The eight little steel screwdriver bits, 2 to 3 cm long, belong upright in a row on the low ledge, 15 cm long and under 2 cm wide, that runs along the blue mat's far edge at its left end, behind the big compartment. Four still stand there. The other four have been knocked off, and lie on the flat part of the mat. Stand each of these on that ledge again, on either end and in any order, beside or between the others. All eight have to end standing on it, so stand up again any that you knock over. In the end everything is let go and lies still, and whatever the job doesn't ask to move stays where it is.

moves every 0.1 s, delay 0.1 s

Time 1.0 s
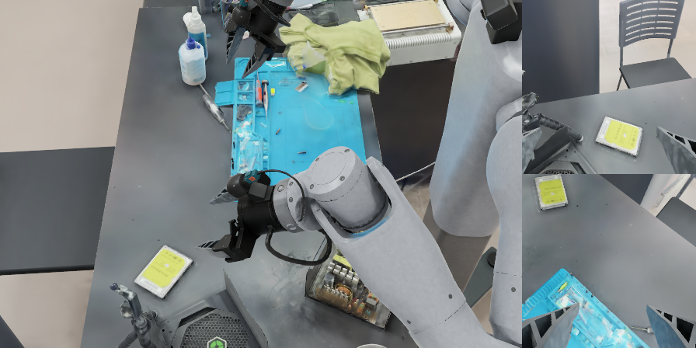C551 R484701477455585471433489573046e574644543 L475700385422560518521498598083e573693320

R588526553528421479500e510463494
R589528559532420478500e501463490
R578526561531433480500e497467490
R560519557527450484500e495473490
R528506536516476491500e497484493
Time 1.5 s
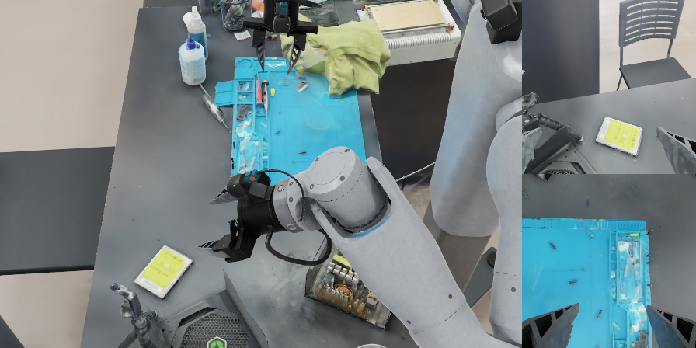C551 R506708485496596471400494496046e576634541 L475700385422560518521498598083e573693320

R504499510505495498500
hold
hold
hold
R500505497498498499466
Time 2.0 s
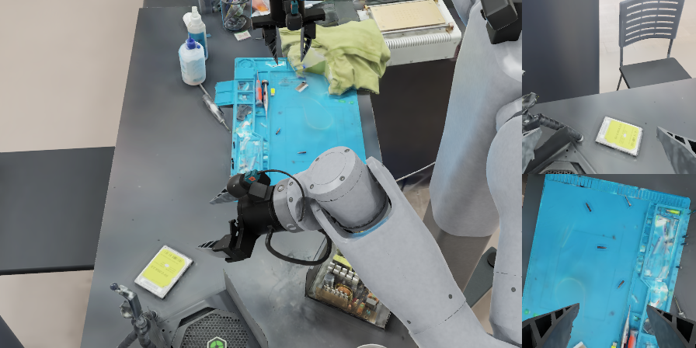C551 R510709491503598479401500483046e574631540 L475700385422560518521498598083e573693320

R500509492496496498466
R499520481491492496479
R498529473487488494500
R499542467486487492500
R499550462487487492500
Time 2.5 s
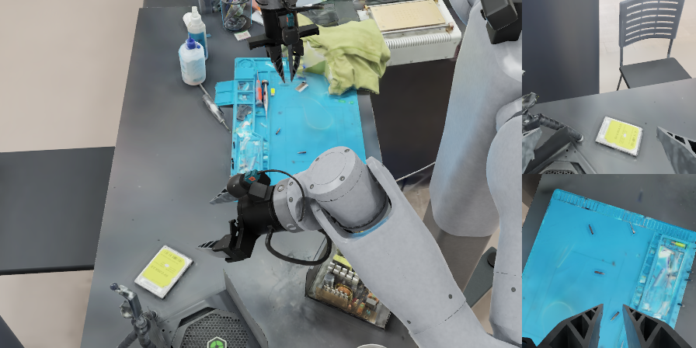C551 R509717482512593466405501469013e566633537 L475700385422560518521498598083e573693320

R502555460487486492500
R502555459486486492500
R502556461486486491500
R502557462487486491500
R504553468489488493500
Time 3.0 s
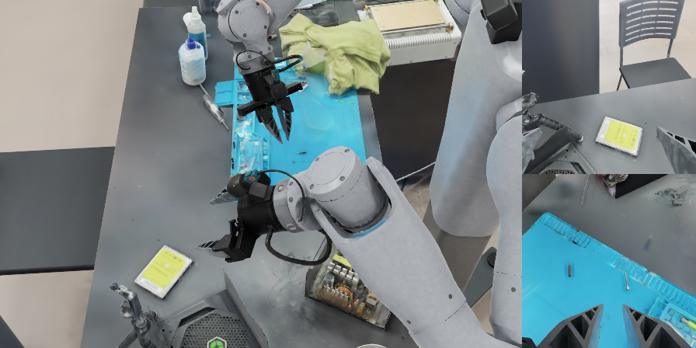C551 R508742463533579449415501447013e543645524 L475700385422560518521498598083e573693320

R505548474491490494500
R505533485495495496500
R504523491498498498500
R502510496
R500503498
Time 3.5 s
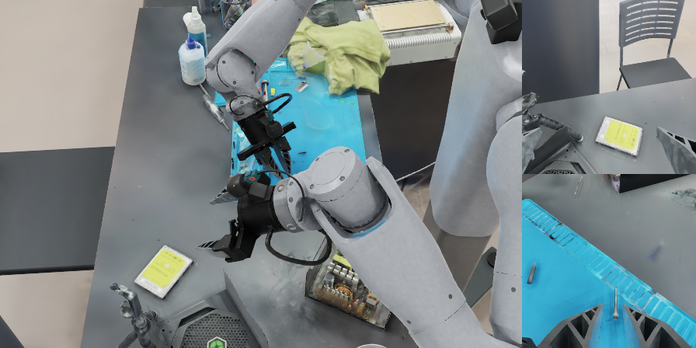C551 R509759454544571445422500437013e533661512 L475700385422560518521498598083e573693320

hold
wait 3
R500502499
R501503498
R501504497
R501505497
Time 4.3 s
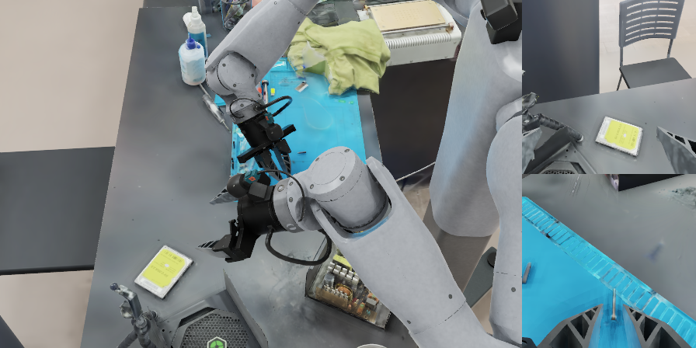C551 R509760454544571445422500437013e533662511 L475700385422560518521498598083e573693320

R501505498
R501505498499501500500
R500504499
R501504500
R500502500
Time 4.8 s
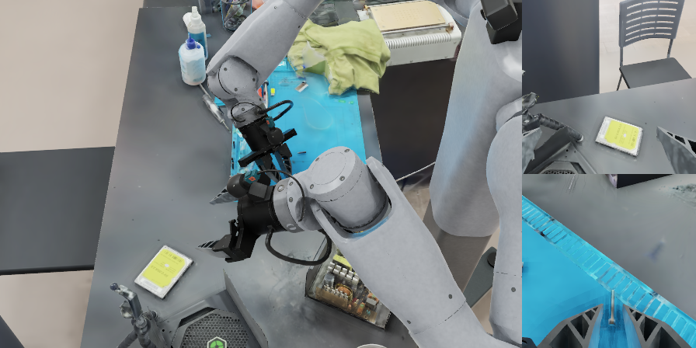C551 R510762453544570444422500438013e533664511 L475700385422560518521498598083e573693320

R501502499
R500502499
R501502499
R500502500
R500502500
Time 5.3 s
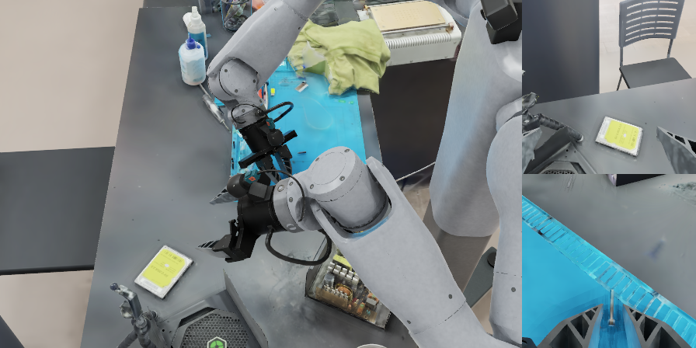C551 R510763452544570444422499438013e533664510 L475700385422560518521498598083e573693320

R501502500
R501502499
R501502499
R500500500
R500500500
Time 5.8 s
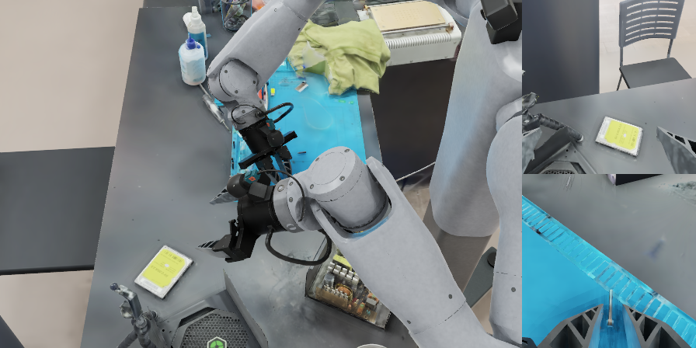C551 R510763452544570444422499438013e533665510 L475700385422560518521498598083e573693320

hold
hold
R500500500500500500488
R500500500500500500488
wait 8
R500497500
R500494501501500501498
R497485503505495510498
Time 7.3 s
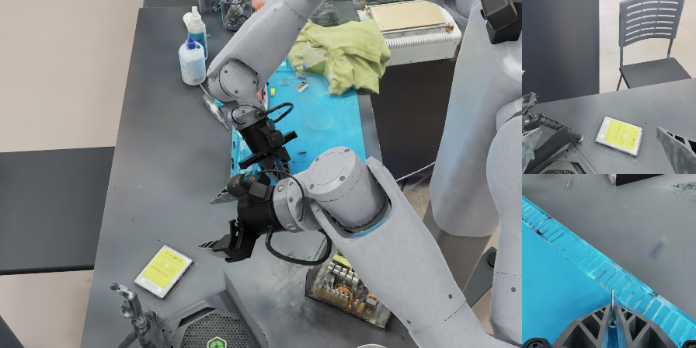C551 R510763452544570444422499438003e533663511 L475700385422560518521498598083e573693320

R494479506509491519498
R485473511512486529498
R480474519516483536498
R476477521517482539498
R476482522517481539498
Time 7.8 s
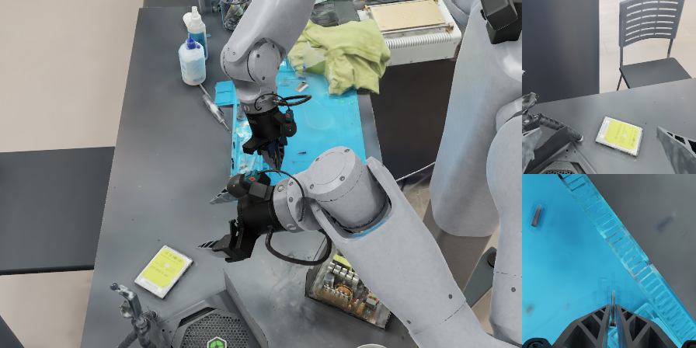C551 R503755459514595471442484420003e537645517 L475700385422560518521498598083e573693320

R476489522518481538498
R477493522518482537498
R478499520518482536498
R478504518518481536498
R484512512514484527498
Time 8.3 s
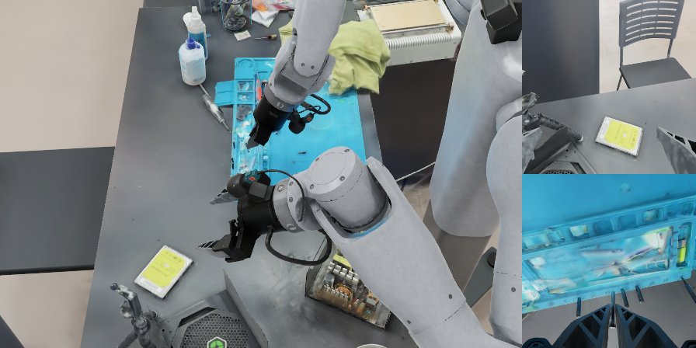C551 R486751472449586499483488402003e540635517 L475700385422560518521498598083e573693320

R491519508511489518498
R493516504507495509498
R498513500503498501498
R498505499
hold
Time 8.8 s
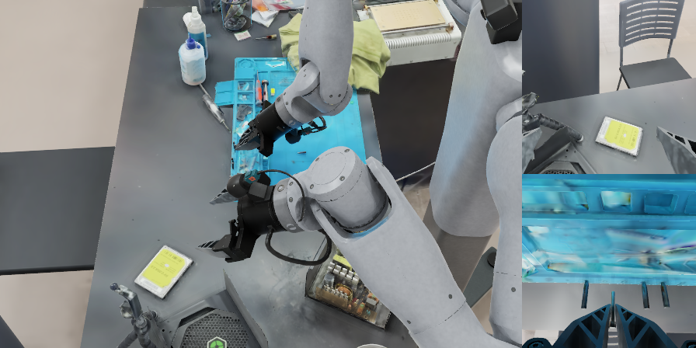C551 R481756475430572501497500400003e533641509 L475700385422560518521498598083e573693320

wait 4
R500502500
R499504499500499501498
R499505498
R500504499
R500503500
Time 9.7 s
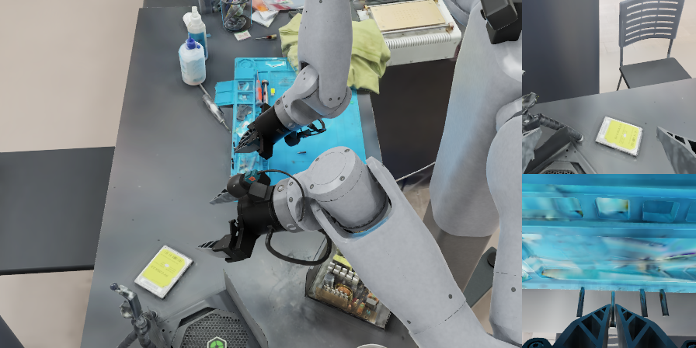C551 R481758474430572501498499400003e532642509 L475700385422560518521498598083e573693320

hold
R499501500
R499501500
hold
R501502500
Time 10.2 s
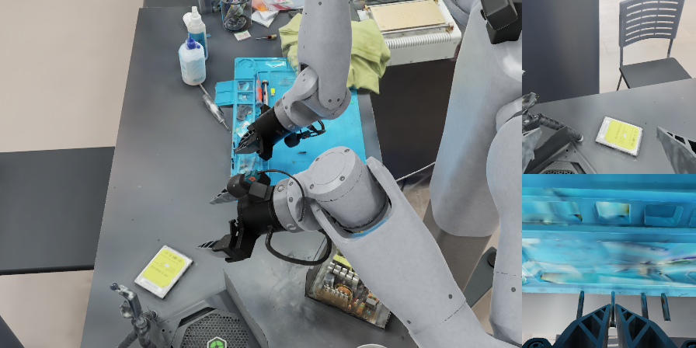C551 R481758475430571501498499400003e532643508 L475700385422560518521498598083e573693320

R500500500
hold
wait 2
R500500500500500500514
R500500500500500500510
R500500500500500500507
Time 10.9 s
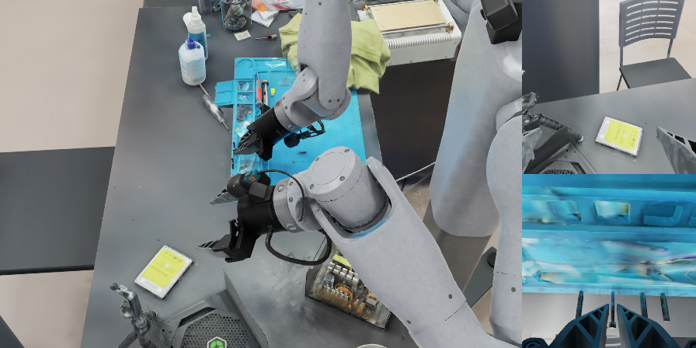C551 R481759474430571501499499400009e532643508 L475700385422560518521498598083e573693320

hold
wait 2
R503498500
R505495500
R512490500498502496500
R518487499496504491500
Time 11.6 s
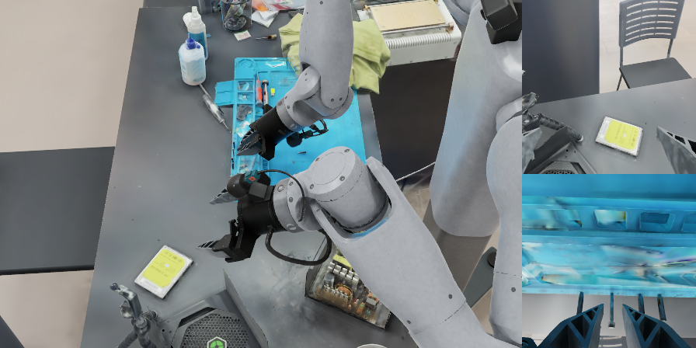C551 R483758474431573501498499400012e533641510 L475700385422560518521498598083e573693320

R525484495490509481500
R530483493486512473500
R529483491483514470500
R529486490483516468500
R528490490483516467500
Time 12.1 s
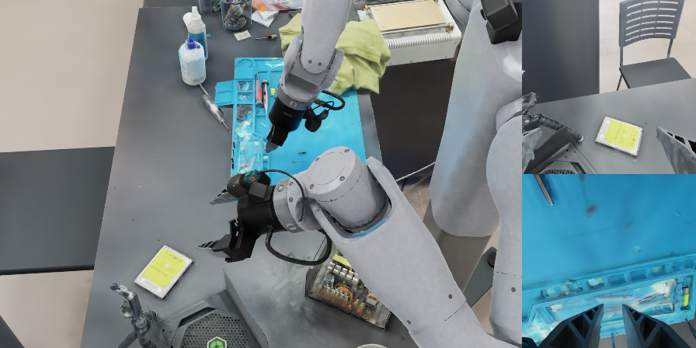C551 R501753471471595492476485404012e543634520 L475700385422560518521498598083e573693320

R528494491484516467500
R529500492484516466500
R532504491484515465500
R531510491485515465500
R531515491485515465500
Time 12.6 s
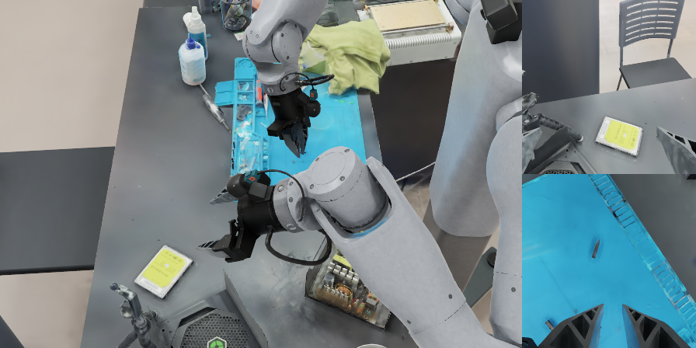C551 R518751464527588462439485422012e544640524 L475700385422560518521498598083e573693320

R525520493488512472500
R519524495491509478500
R511519497495504487500
R506515499499501495500
R502506499
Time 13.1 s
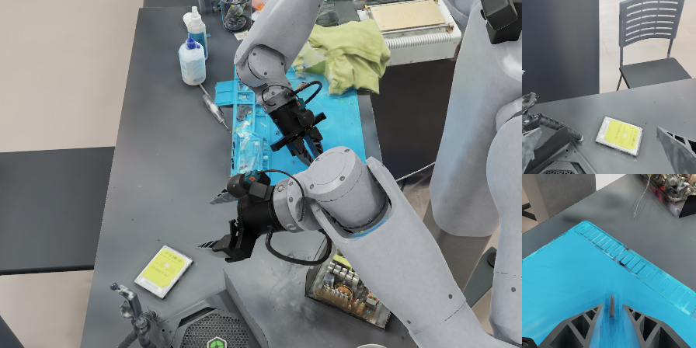C551 R527759461549565442424499435012e538656519 L475700385422560518521498598083e573693320

R501502499
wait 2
R500502499
R500504499
R501505499
R501504499500499499500
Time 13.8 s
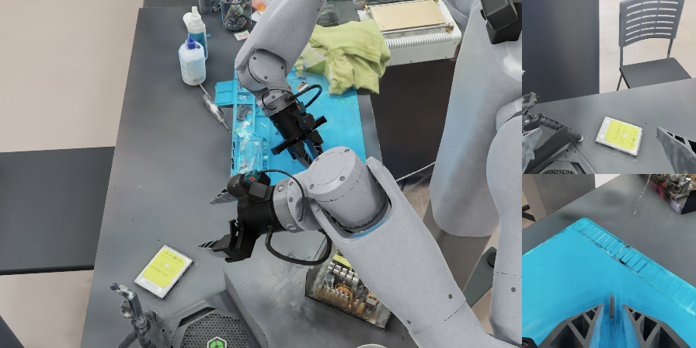C551 R528760460549564442424499435012e537657519 L475700385422560518521498598083e573693320

R501504499
R501504499e503508503
R502505499e504509505
R501504500
R502503501
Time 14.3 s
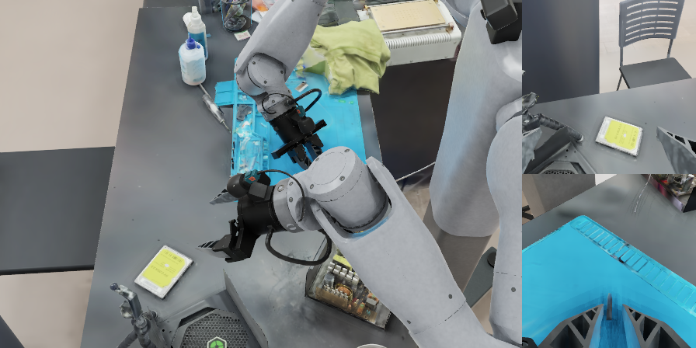C551 R528762459550564442425500434012e538660519 L475700385422560518521498598083e573693320

R501503501
R501503500
R501503500
R500502500
R500502500e504505504
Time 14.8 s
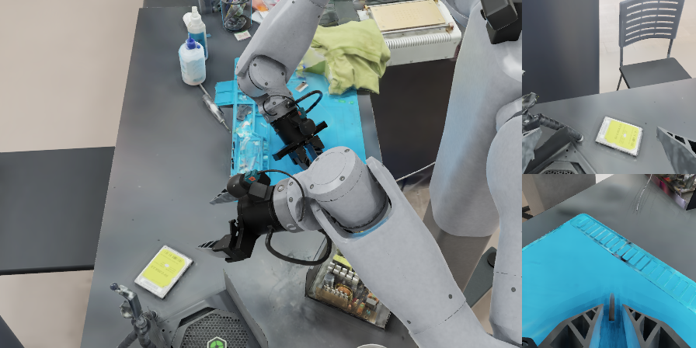C551 R529763459550564442424500434012e538661519 L475700385422560518521498598083e573693320

R500500500
R500500500
hold
hold
R501500500500499500488
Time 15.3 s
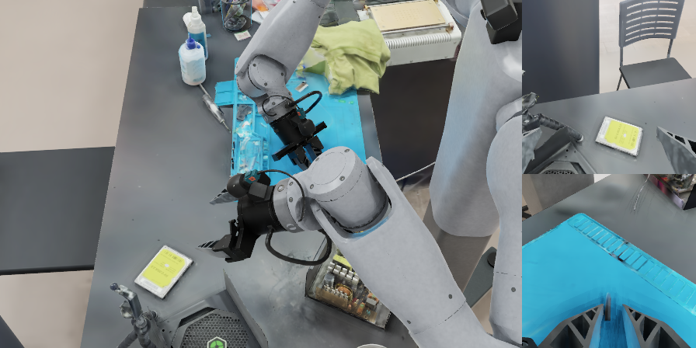C551 R528763459550564442424500435012e539662520 L475700385422560518521498598083e573693320

R501500500500499500488
hold
hold
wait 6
R500496501
R500492501500500501499
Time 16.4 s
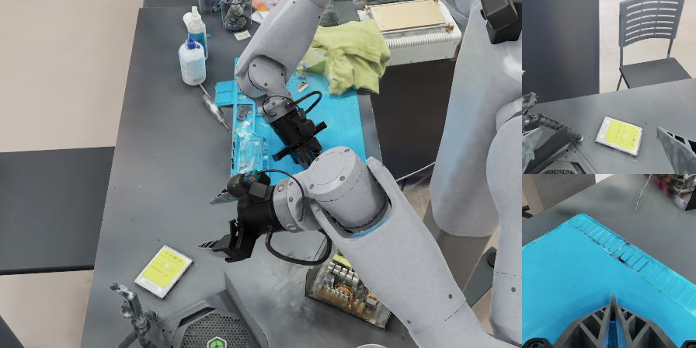C551 R529763459551564442425500434002e539661520 L475700385422560518521498598083e573693320

R492484500505496511499
R484478500509492519499
R469473496512487530499
R459477497515484537499
R455479493516482539499
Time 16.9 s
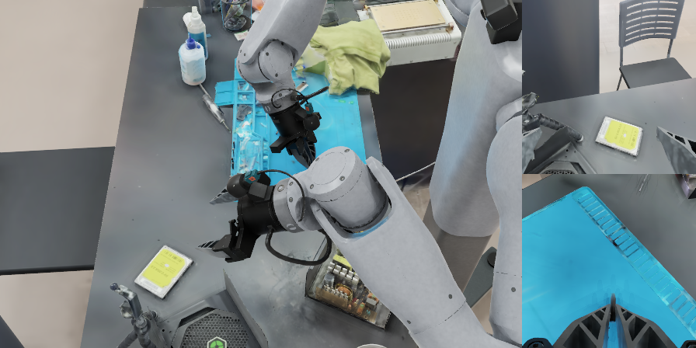C551 R521757460534586461438490422002e540649522 L475700385422560518521498598083e573693320

R454484493517482539499
R455489492517482539499
R456493493517481539499e488486478
R459499494517481537499
R461504494517482536499
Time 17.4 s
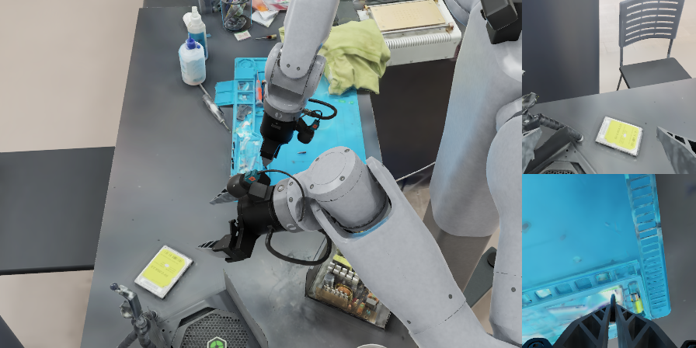C551 R495751459471595494476487404002e537638514 L475700385422560518521498598083e573693320

R470512495514486528499
R479517495511489520499
R486515499506494510499
R494512499502498502499
R495505500
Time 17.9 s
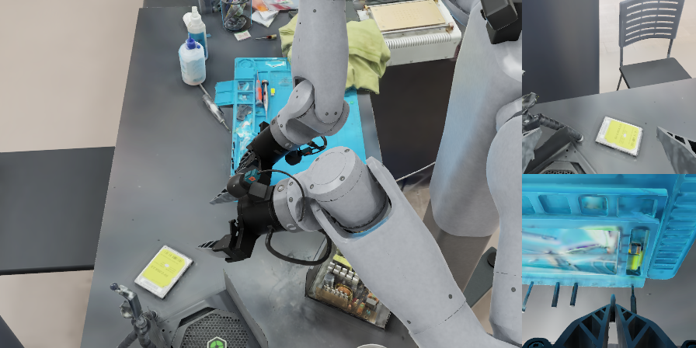C551 R482756458437578502498500400002e528641500 L475700385422560518521498598083e573693320

R498502500
Re499497496
Re499497496
R498498500
R498498500
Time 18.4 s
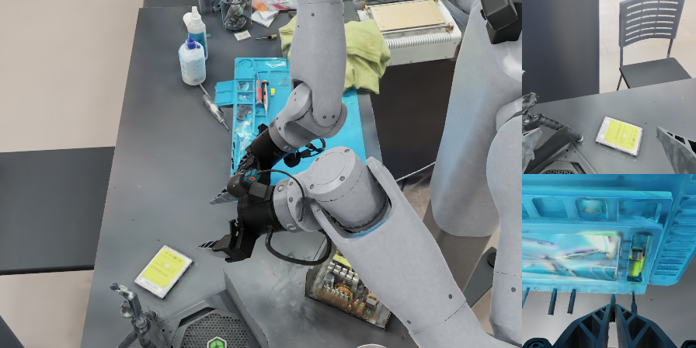C551 R481757458437578502498500400002e528642498 L475700385422560518521498598083e573693320

R498498500
hold
hold
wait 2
R500502500
R500504500
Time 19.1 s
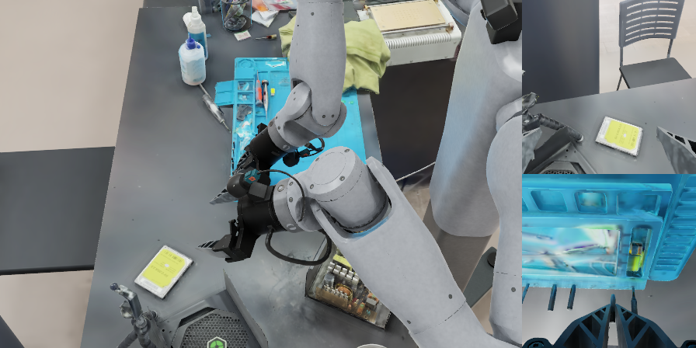C551 R481757458437577502498500400002e528642498 L475700385422560518521498598083e573693320

R501506499
R502506499
R502505499
R501503500
R501503500
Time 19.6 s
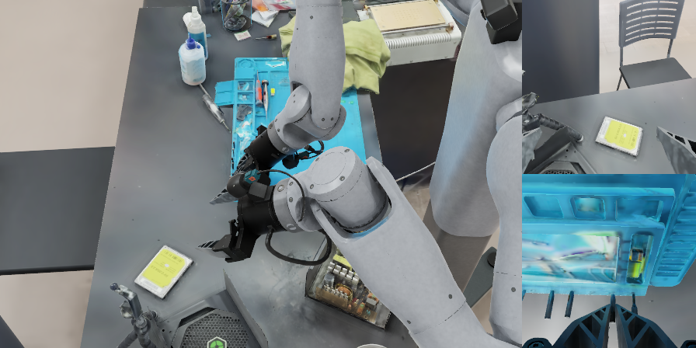C551 R481758457437577502497500400002e527643498 L475700385422560518521498598083e573693320

R501503500
R501503499
R501503499
R501503499
R502503499
